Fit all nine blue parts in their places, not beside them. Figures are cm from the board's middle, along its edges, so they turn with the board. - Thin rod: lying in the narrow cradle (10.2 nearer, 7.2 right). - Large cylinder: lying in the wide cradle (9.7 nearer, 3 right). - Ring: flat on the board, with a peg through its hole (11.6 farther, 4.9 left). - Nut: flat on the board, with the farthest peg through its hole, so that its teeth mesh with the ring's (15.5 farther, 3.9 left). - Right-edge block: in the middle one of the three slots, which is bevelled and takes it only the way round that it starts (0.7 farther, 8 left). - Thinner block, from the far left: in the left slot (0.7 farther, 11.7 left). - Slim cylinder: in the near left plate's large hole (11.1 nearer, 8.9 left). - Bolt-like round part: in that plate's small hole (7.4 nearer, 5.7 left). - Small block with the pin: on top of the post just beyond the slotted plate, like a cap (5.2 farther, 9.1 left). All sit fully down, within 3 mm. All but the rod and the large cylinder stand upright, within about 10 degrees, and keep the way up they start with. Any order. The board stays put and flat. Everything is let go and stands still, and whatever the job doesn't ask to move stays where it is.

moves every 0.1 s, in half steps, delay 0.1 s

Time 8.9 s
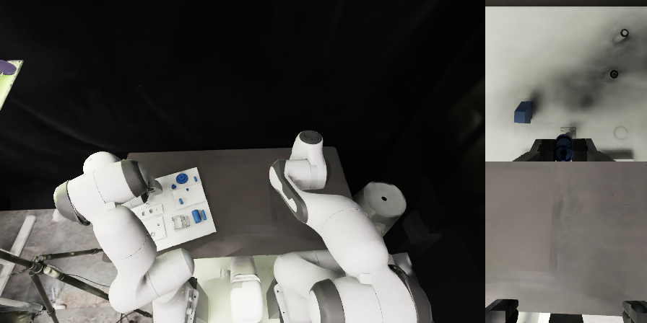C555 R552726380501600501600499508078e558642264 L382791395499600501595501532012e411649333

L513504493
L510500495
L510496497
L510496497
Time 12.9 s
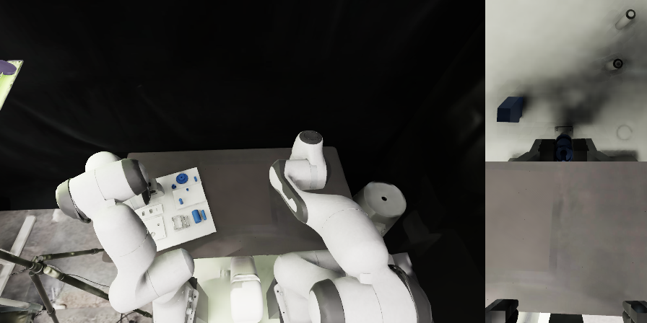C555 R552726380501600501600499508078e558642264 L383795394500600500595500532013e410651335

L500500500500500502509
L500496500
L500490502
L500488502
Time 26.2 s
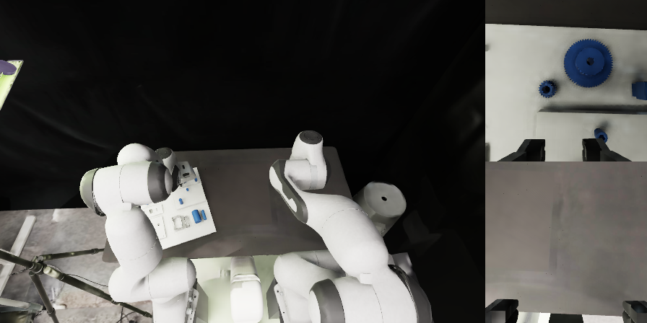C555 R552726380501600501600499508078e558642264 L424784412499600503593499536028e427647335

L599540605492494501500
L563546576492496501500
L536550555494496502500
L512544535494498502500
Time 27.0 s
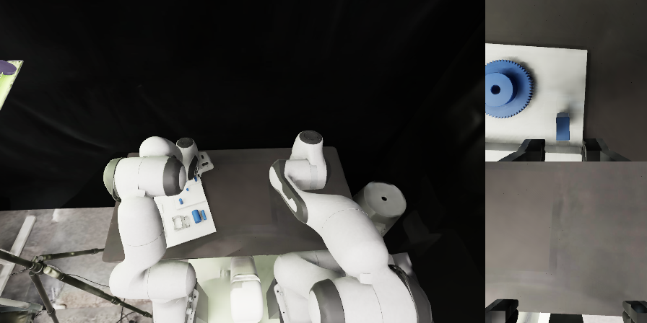C555 R552726380501600501600499508078e558642264 L441789427500600502593499538028e433655346

L493516512
L493516510
L493512508
L496508506
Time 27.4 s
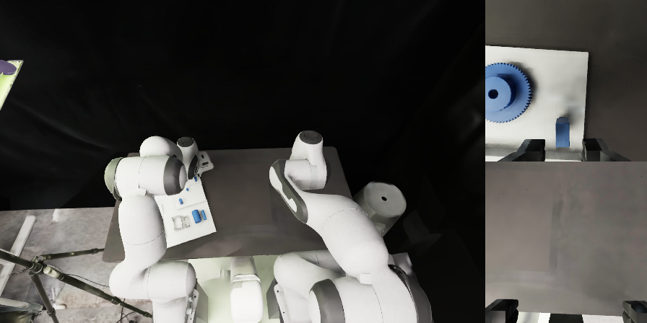C555 R552726380501600501600499508078e558642264 L441790428499600501592501538028e433656347

hold
hold
L504496496
L506496496
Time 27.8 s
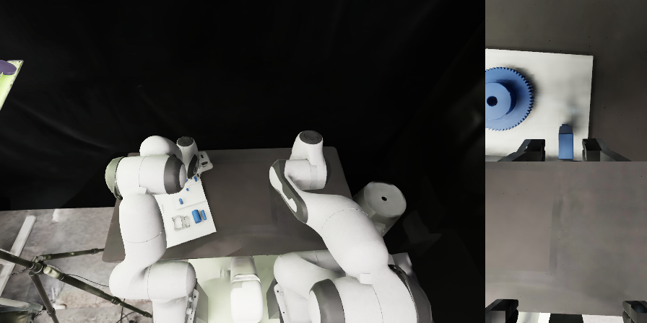C555 R552726380501600501600499508078e558642264 L440792429499600500592501538028e433658348

L504496496
L502496496
L500496496
L498496496
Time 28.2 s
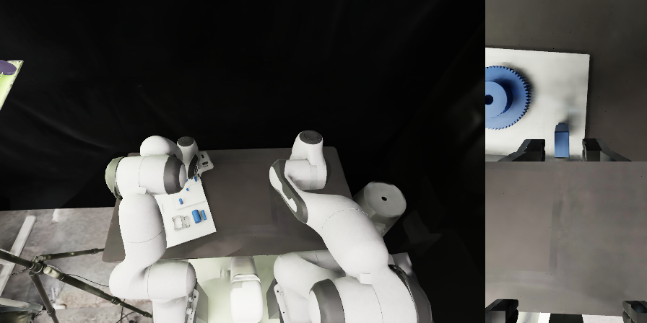C555 R552726380501600501600499508078e558642264 L440792429499600500592501538028e433658348

L498496496
L498496496
L500496496
L500496496
L500504494
L500512494
L500520494
L500526498
L500528502
L500528506
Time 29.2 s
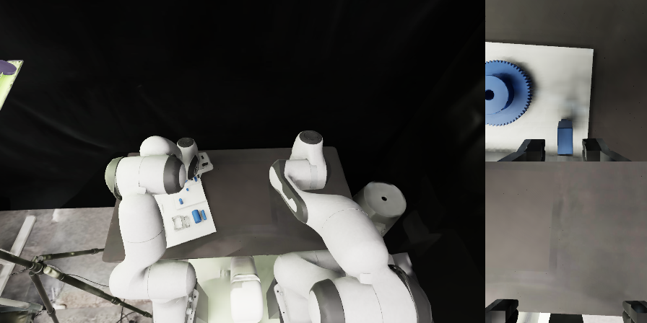C555 R552726380501600501600499508078e558642264 L440793427499600499592501538028e433658348

L501526508
L501524510
L501520512
L501518512
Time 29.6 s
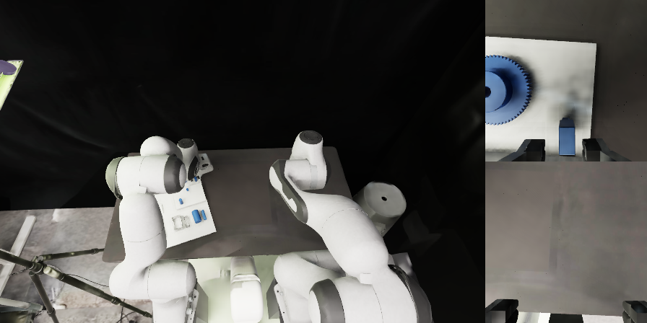C555 R552726380501600501600499508078e558642264 L440794426499600498592502538028e433658349

L501518512
L501518512
L499516512504500500495
L499512510502500500495
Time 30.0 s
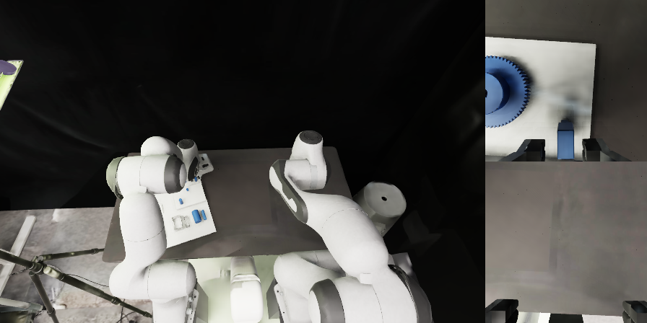C555 R552726380501600501600499508078e558642264 L440795427499600499592501538026e433659350

L499506508502500500491
L497502508502500500491
L498498504500500500495
L498498502500500500495
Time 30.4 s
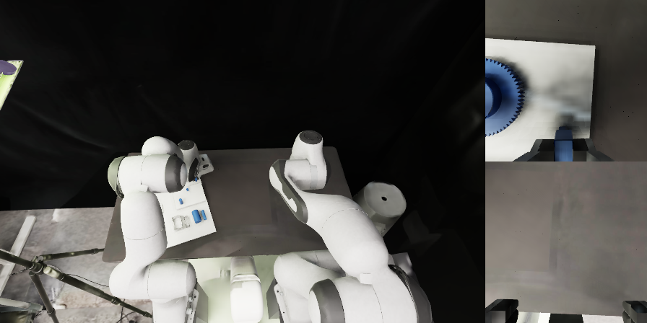C555 R552726380501600501600499508078e558642264 L441796428500600500592500538012e433660351

L498498500500500500495
L498498498500500500495
L500500496498500500506
hold
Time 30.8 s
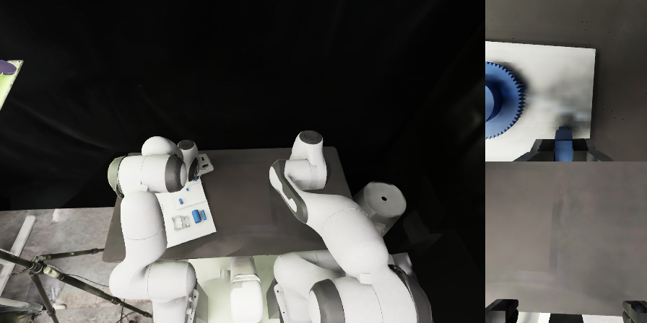C555 R552726380501600501600499508078e558642264 L440796428500600500592500539012e433660351

hold
hold
hold
hold
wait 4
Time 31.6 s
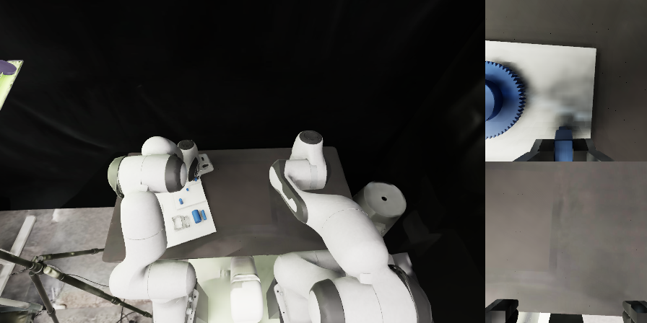C555 R552726380501600501600499508078e558642264 L440796428500600500592500539012e433660351

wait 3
L500490500
L500480500
L496452496
L493424491
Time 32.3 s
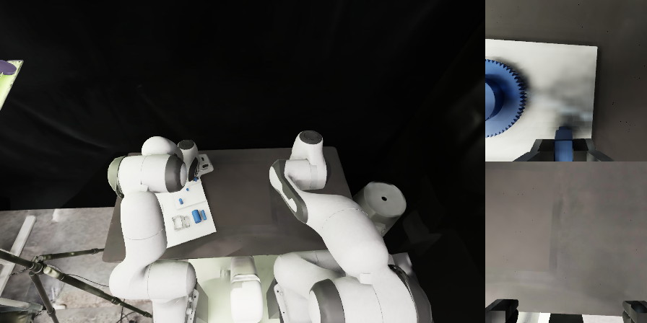C555 R552726380501600501600499508078e558642264 L440796428499600499592501539012e433660350

L466420470502502500500
L442428444
L404450407502504500500
L378470382500506498500
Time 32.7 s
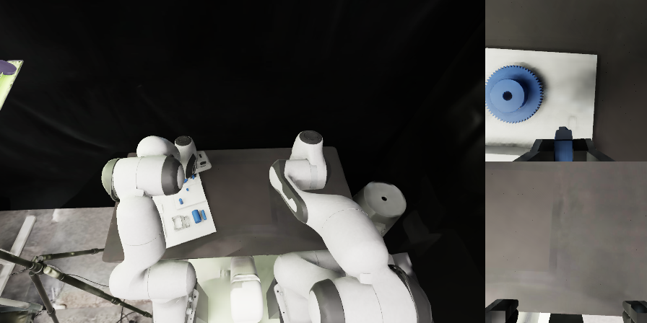C555 R552726380501600501600499508078e558642264 L436788426499600499593502538012e431655345

L361480366502506498500
L359484362506506498500
L361484362508506499500
L367482365508508499500
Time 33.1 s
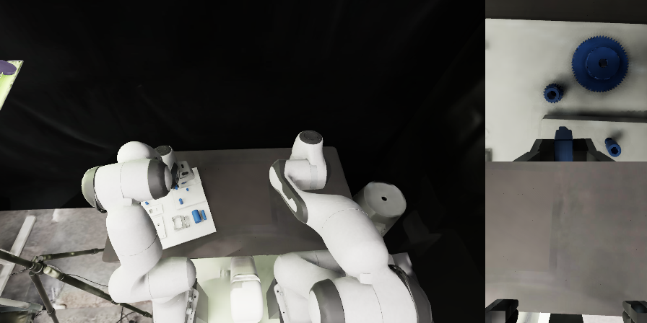C555 R552726380501600501600499508078e558642264 L416787409499600496593502536012e425649336

L374486373508508499500
L382492380508508501500
L408504406508506501500
L433516429508504501500
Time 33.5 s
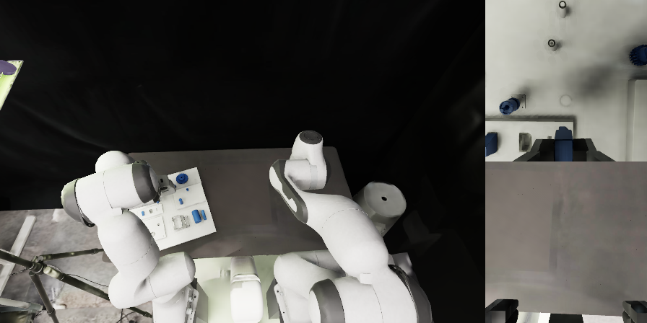C555 R552726380501600501600499508078e558642264 L397788390500600496594501533012e418645329

L465524460508504501500
L485528481508504503500
L494526496506504502500
L498522500506502502500
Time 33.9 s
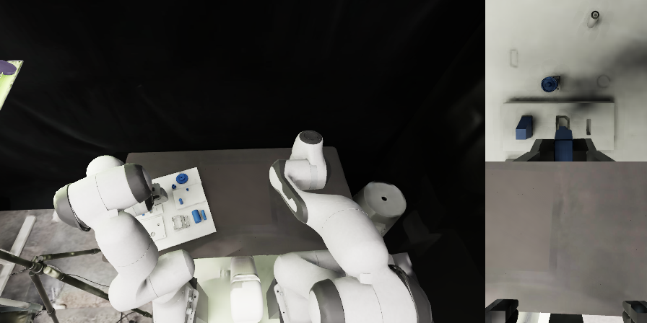C555 R552726380501600501600499508078e558642264 L390790383500600497595501532012e415645327

L496516502506502502500
L496510504506502502500
L496506506506502502500
L496504506506502502500
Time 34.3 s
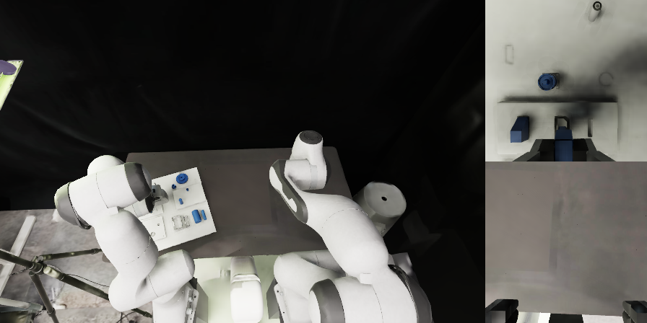C555 R552726380501600501600499508078e558642264 L391792383500600497595501532012e415646329

L494504506506502502500
L496506502
L496506500
L498504498
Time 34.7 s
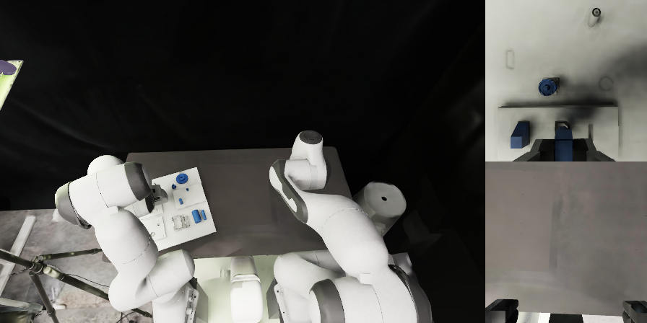C555 R552726380501600501600499508078e558642264 L390792384499600499595501532012e414646329

hold
hold
hold
hold
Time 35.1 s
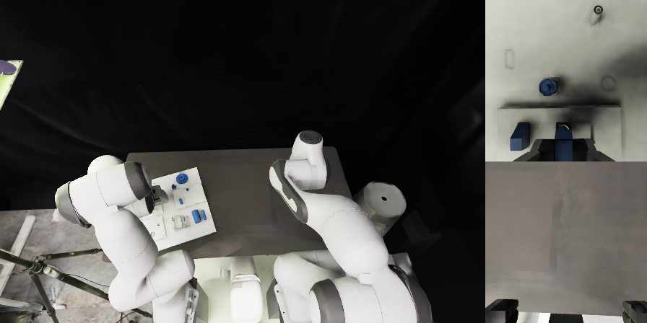C555 R552726380501600501600499508078e558642264 L390793383499600500595501531012e414647330

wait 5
L500502498
L500506498
L500508498
L500512500
L500514500
L500518502
L500516502
